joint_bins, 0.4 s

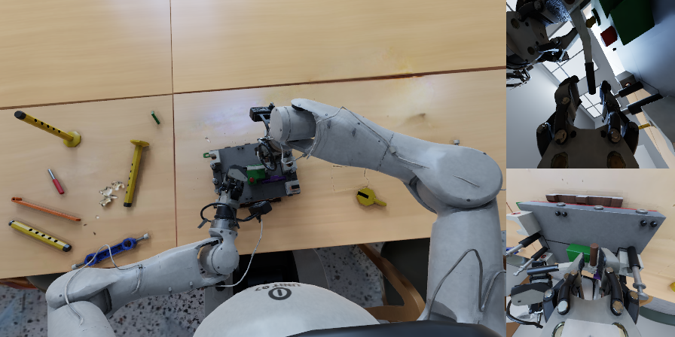R joints 5 -71 -19 -76 39 40 50, 440 -24 114, -3 25 -97, 11 -96 -25, 25. L joints 53 -51 1 -111 156 -14 -67, 394 75 152, 96 -23 -14, 0 52 -85, 36. Camera 238 32 909, 20 -2 -98, -9 -100 0

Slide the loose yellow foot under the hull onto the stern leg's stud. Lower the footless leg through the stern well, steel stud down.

145 133 126 137 122 111 148 84 138 156 137 92 134 126 118 111
